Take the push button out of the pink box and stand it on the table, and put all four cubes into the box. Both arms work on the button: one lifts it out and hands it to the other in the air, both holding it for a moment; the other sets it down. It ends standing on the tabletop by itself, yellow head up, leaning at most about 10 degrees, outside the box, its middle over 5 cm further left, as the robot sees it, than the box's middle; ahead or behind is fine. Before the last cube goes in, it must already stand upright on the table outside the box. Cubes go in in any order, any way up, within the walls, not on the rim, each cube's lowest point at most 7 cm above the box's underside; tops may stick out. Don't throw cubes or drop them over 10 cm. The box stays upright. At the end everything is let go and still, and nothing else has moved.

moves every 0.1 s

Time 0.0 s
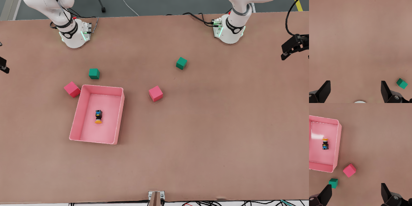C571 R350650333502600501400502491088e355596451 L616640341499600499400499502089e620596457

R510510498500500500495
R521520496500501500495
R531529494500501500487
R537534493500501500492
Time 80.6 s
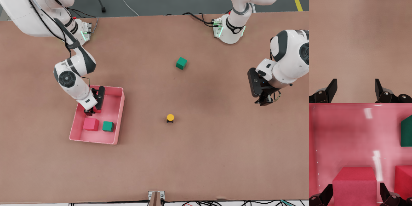C571 R407755336500600499492499400085e367610414 L617713337500600500495500600070e620598447

hold
hold
hold
hold
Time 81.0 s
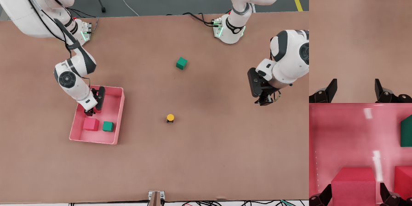C571 R407755336500600500492499400085e367610414 L617713337500600500495500600070e620598447

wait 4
R499483501
R499467501
R501444502
R503425505
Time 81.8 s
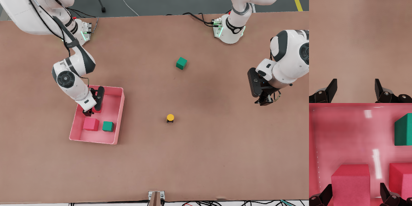C571 R407751335498600500492500400085e367609416 L617713337500600500495500600070e620598447

R514417514500502498500
R522417522500503497500
R531436528500503497500
R536456531501504497500
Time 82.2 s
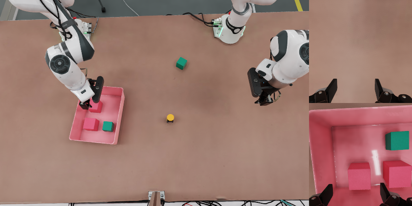C571 R413726338498600499489499401085e367602430 L617713337500600500495500600070e620598447

R539472532501505497500
R530486526502504497500
R531493525502504497500
R533496526501504497500
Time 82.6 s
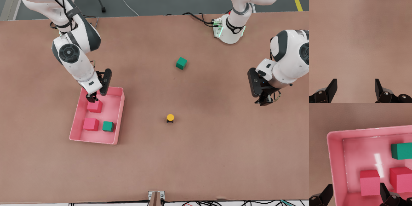C571 R422721343498600499486499401085e368600435 L617713337500600500495500600070e620598447

R539496529501505497500
R533496526501503497500
R534496526501503498500
R535496526501504498500
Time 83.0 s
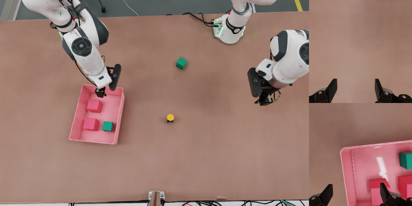C571 R432721350498600499482499402085e370600436 L617713337500600500495500600070e620598447

R539497528501505498500
R532497523501504498500
R533497523501503498500
R535497522501504498500
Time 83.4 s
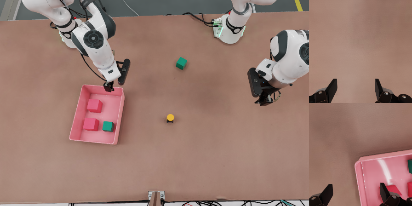C571 R443720358499600499478498403085e372600437 L617713337500600500495500600070e620598447

R540498524501504498500
R533499520502503498500
R535500520502503499500
R536501520502503499500
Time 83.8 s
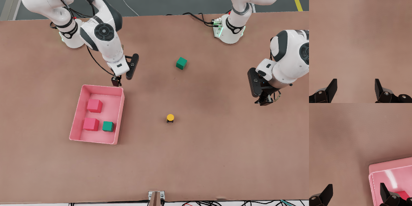C571 R453720364499600499474499404085e374600438 L617713337500600500495500600070e620598447

R541502521502504499500
R534502517
R535502518501502499500
R536502518501503500500
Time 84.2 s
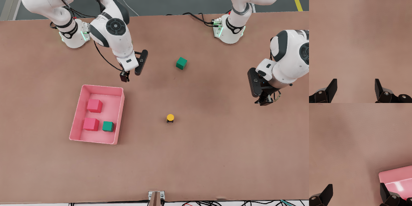C571 R462720370500600499471499404085e377601436 L617713337500600500495500600070e620598447

R541501521501503500500
R534501517
R536501518501502499500
R537501519501503499500
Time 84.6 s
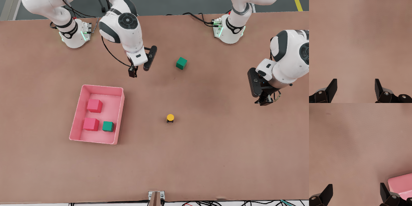C571 R473720376500600499467499406085e381603434 L617713337500600500495500600070e620598447

R541501521501504499500
R534501518
R536501519502502500500
R538501519502502500500
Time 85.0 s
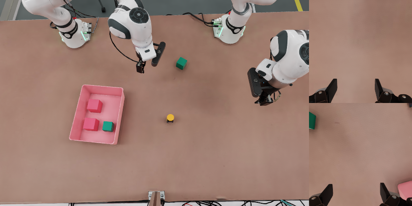C571 R483720383499600499464499407085e385606433 L617713337500600500495500600070e620598447

R543500521502503499500
R536501518
R537501519501502499500
R538501520501503500500
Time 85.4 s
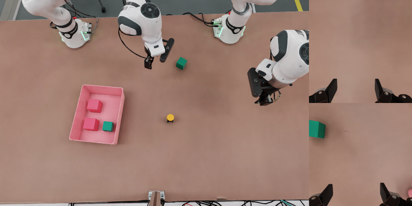C571 R493720388500600499460499408085e390609431 L617713337500600500495500600070e620598447

R543500522501503500500
R536500518
R537501519502502499500
R538502518502503499500
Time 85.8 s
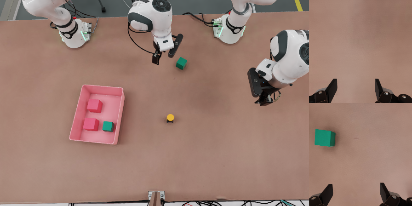C571 R503720395499600499457499409085e395612429 L617713337500600500495500600070e620598447

R542502520502504499500
R535502517502503499500
R536508517501502500500
R537513517501503500500
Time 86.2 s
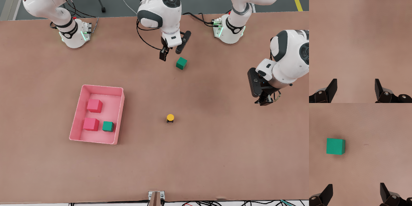C571 R513721401500600499454499411085e402617428 L617713337500600500495500600070e620598447

R541517519501503500500
R534514515
R532520514502502499500
R530526512502503499500
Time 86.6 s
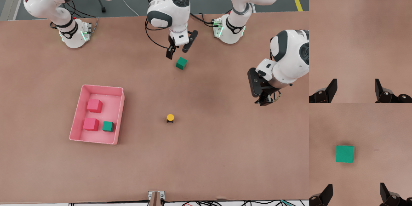C571 R521726406499600499452499412085e409623428 L617713337500600500495500600070e620598447

R530530511501504499500
R524522509
R522522508
R519520506501501498500
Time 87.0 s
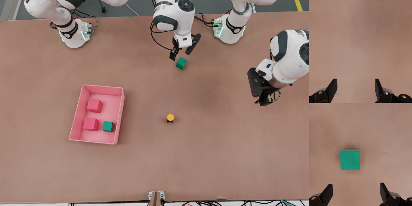C571 R527736410498600499448498414085e415630428 L617713337500600500495500600070e620598447

R517519504501502497500
R516518503501502497500
R514513502
R513510502
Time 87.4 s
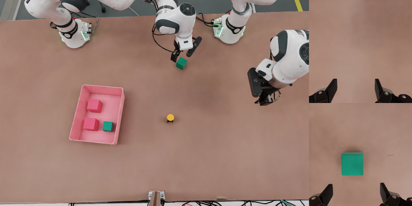C571 R529741411498600500447498415085e418634428 L617713337500600500495500600070e620598447

R512508502
R511508502
R511508503
R511508503
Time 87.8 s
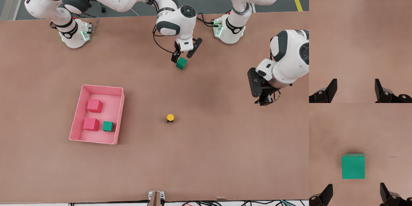C571 R530744411498600500446498416085e419636428 L617713337500600500495500600070e620598447

R511508503
R510507502
R509504501
R509501501
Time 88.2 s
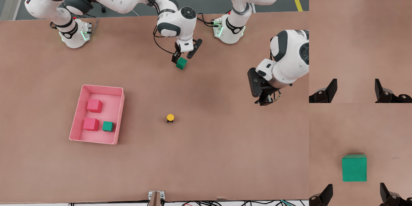C571 R531746411498600500446498416085e420638428 L617713337500600500495500600070e620598447

R508499501
R508498501
R508498501
R507499501
R507499501
R507499501
R507499502
R507499502
R507499502
R507499501
R507499501
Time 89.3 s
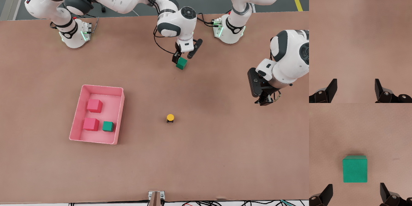C571 R531746411498600500446499416085e420638428 L617713337500600500495500600070e620598447

R506499501
R505499501
R505500501
R504500502
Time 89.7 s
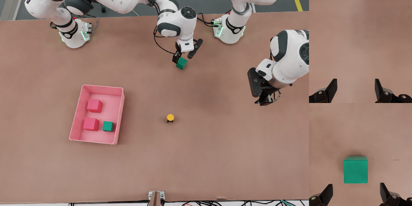C571 R532746411499600499446499416085e420638428 L617713337500600500495500600070e620598447

R503500502
R503500502
R503500501
R503500501
R503500501
R503499501
R503499501
R503499501
R502500501
R502500502
R508504497
R513509492501500499500
R513517491
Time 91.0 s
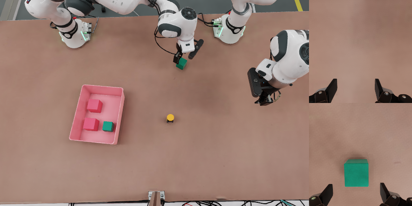C571 R534747410500600500446500416085e421640428 L617713337500600500495500600070e620598447

R510524493501500500500
R506523496
R505520498
R505515499
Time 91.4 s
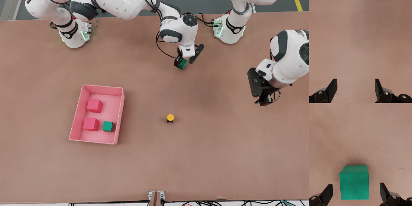C571 R535754409499600500445500417085e424645427 L617713337500600500495500600070e620598447

R504511499
R503509499
R502506499
R502506499
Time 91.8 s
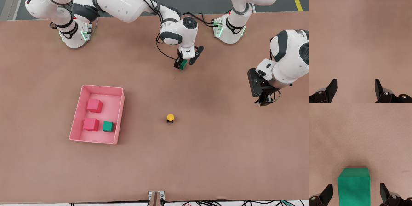C571 R535758409499600501445500417085e425647427 L617713337500600500495500600070e620598447

R502507499
R502507499
R502505499
R503503499
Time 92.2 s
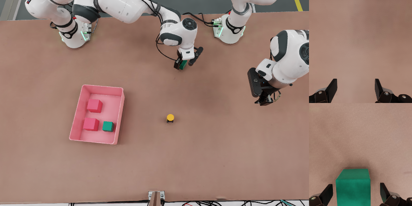C571 R535760409499600501445500417085e425648427 L617713337500600500495500600070e620598447

R503501499
R503499499
R502499499
hold
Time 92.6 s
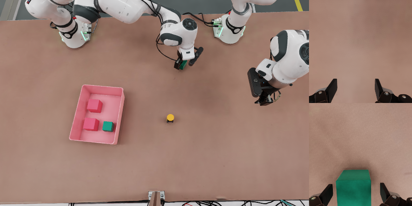C571 R536760409500600501445500417085e425649427 L617713337500600500495500600070e620598447

R501499499500499500460
R501499500500499500460
R501499500500499500460
R501500500500499500460
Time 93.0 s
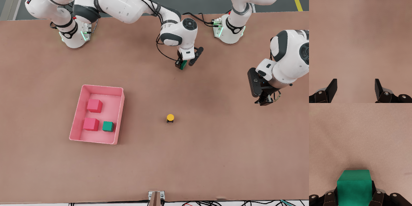C571 R536760409500600500445500417053e425649427 L617713337500600500495500600070e620598447

R501500500500499500460
R499498500500499500460
R499498500500499500460
R499497500500499500460
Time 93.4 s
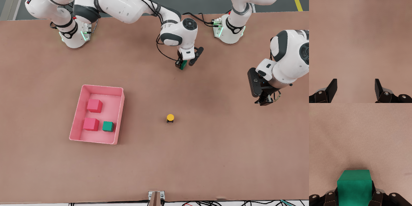C571 R536760409500600500445500416051e425649427 L617713337500600500495500600070e620598447

R499497500
R499497500
R499497500
R499497500
R499497500
R499497500
R499497500
R499497500
R499497500
R499497500
R499498500
hold
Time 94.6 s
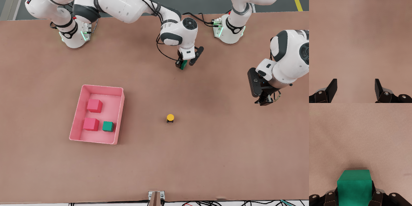C571 R536759409500600500446500416051e425648427 L617713337500600500495500600070e620598447

hold
R498501501
R498501501
R498501501
R498501501
R498501501
R498501501
R498500501
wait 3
R499483500
R499467500
R496445498500499500490
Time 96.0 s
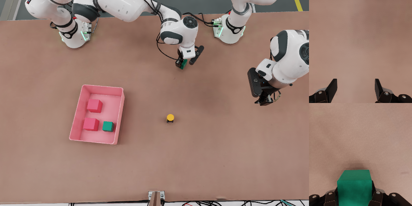C571 R536755408500600499446499416051e424646427 L617713337500600500495500600070e620598447

R494429498501497500490
R485423495502495500490
R477424492503494499490
R464435484503494499490
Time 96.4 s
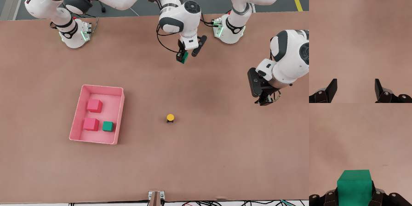C571 R533732405500600497451497413051e418635428 L617713337500600500495500600070e620598447

R454445479503494500490
R450463478504494500490
R451476480504495500490
R454485482504496499490
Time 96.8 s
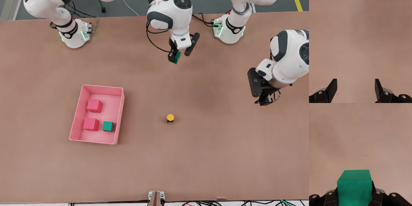C571 R520720395498600497456497410051e408623427 L617713337500600500495500600070e620598447

R469492491503497499490
R472495491503497498490
R472496489503496497490
R469496484503496496490
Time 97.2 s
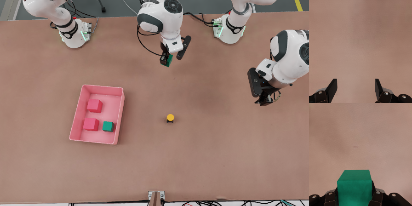C571 R509719389497600498460497408051e401618426 L617713337500600500495500600070e620598447

R475496487503498496490
R473495485502498496490
R472495485502497496490
R469496483502496496490
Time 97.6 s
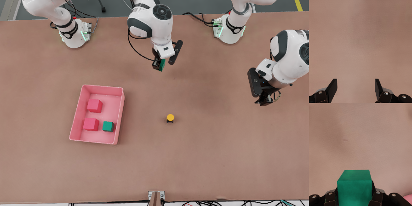C571 R499719382497600498464497407051e395614426 L617713337500600500495500600070e620598447

R476496488502497496490
R475496486502498496490
R474495485502497496490
R470495481502496496490
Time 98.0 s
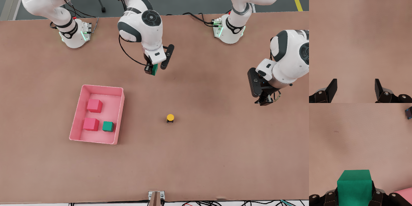C571 R489719376496600499468497405051e390610427 L617713337500600500495500600070e620598447

R477495485502498496490
R476495484502498496490
R475495483502497496490
R471495480501496496490
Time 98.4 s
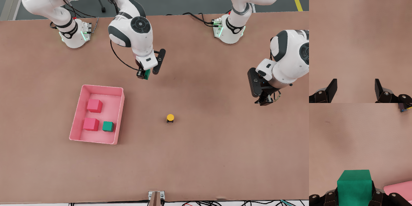C571 R479719370496600499472498404051e385608427 L617713337500600500495500600070e620598447

R478495484501498495490
R477495482501498495490
R475495481501497496490
R470494477500497496490
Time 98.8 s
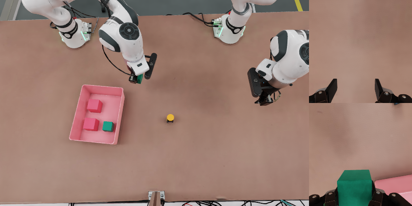C571 R470719364496600500475499403051e381606428 L617713337500600500495500600070e620598447

R478494481500498496490
R476494480500498495490
R475495479500497495490
R471495476500497495490
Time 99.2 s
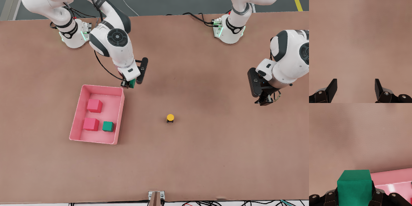C571 R460719357496600500479499402051e378605428 L617713337500600500495500600070e620598447

R478495481500498496490
R477495480500498496490
R476495478500497496490
R472495475500497495490
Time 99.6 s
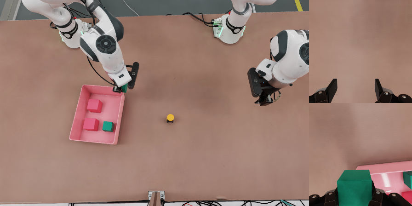C571 R451719351496600500483500401051e375604428 L617713337500600500495500600070e620598447

R479495479500498495490
R477499478500498495490
R477504478500497496490
R473507476499496496490
